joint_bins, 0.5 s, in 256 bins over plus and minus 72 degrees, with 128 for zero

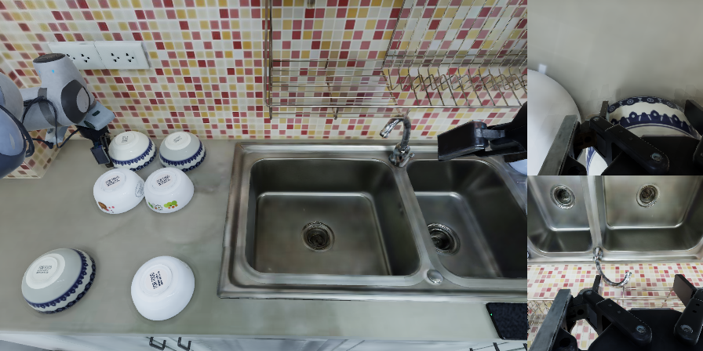R joints -3 -63 -8 -160 -4 127 -6, 351 -307 392, 49 -1 -87, 1 100 0, 88. L joints 30 51 -12 -80 13 129 83, 677 512 14, -2 2 -100, 94 35 -1, 88. Camera 73 -24 695, 62 3 -79, 3 -100 -2

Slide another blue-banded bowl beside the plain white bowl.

128 128 128 128 128 128 128 254 128 128 128 128 128 128 128 255
